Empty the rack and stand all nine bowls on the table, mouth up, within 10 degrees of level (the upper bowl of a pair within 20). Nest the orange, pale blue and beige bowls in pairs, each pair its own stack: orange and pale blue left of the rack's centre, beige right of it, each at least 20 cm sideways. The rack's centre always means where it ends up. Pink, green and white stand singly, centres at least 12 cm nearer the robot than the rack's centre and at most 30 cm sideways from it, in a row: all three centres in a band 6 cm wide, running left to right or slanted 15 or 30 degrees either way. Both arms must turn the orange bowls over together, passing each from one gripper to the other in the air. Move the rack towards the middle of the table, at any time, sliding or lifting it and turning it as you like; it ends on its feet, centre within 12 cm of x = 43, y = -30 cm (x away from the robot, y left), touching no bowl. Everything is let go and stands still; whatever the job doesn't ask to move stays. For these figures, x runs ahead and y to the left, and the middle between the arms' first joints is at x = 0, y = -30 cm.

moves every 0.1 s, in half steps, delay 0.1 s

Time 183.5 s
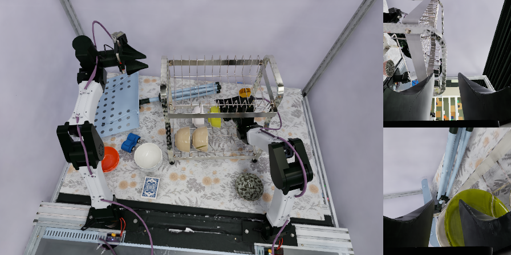C559 R536704409475535591531591474042 L465632400598497519497400502037

R500506498 L510496485504504502500
R500506498 L510490483506506501500
R500506498 L510488483508506501500
R502506498 L510488483508506501500
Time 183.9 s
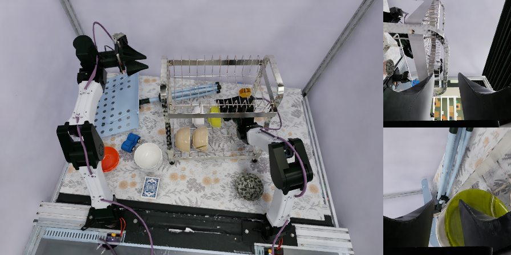C559 R536704409475535591531591474042 L465633400598497519497400504037

R500506498 L510490483508506501500
R502506498 L512492485506506501500
R500506498 L510492485506506501500
R502504498 L510494485504504502500
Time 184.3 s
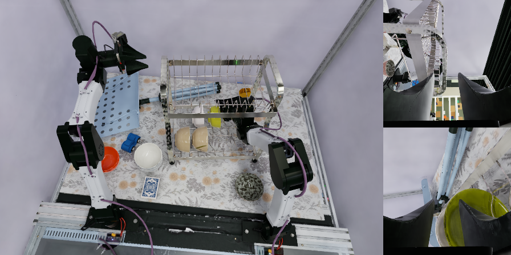C559 R536704409475535590531591473042 L465633400598497519497400502037

R500504498498500498460 L510496485504504502500
R500504498498500498460 L510496485504504502500
R500504498498500500472 L510490483506506501500
R504506500498502498493 L510488483508506501500
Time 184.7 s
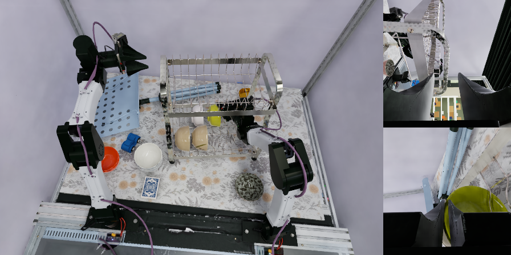C559 R536704409474534590530592474008 L465634400598498519497400504037

R506508501499502496493 L510486483508506501500
R504508500499502496493 L510490483508506501500
R506500499500504514493 L510490483506506501500
R508494499502504531493 L510492485506506501500
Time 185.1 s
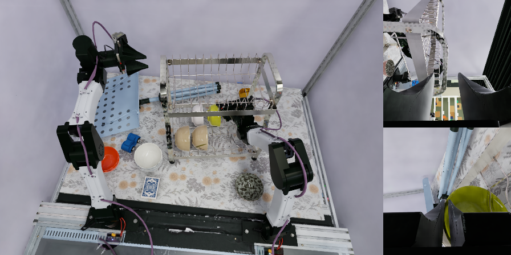C559 R536704409474534590530592474008 L465633400598497519497400503037

R510492499502506545493 L510494485506506503500
R508490499502506551493 L510494485504504502500
R506486499501506553493 L510496485504504502500
R504480497501506553493 L510492485506506501500
